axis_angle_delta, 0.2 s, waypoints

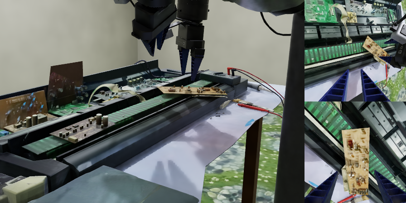R 327 -114 113, 10 4 -99, 75 -66 5, 76. L 308 97 210, 39 -51 -77, -18 -86 48, 26. Camera -155 822 314, 53 -81 -26, -84 -54 0

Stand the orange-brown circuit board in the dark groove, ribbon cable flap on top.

right position: -0.1 -0.2 -0.4; rotation: -0.75 -0.52 0.40 2.8; gripper: 7.7
left position: 0.1 0.0 0.0; rotation: -0.74 0.14 -0.65 0.2; gripper: 2.6
